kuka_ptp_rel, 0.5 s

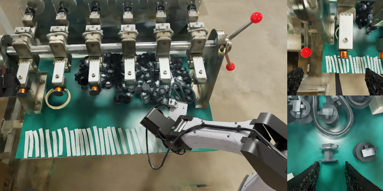R joints 52 96 47 -25 32 61, 265 -121 21, 56 -15 -82, -26 -97 1, 41. L joints 12 78 98 -84 7 10, 277 351 296, 45 -2 -89, 1 -100 2, 94. Camera -76 4 841, 49 -3 -87, -5 -100 1

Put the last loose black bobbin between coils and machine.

R: PTP_REL {A1 4.12, A2 -22.55, A3 1.73, A4 -25.36, A5 -7.32, A6 -6.57}
R: GRIP(41.1)
L: GRIP(94.0)
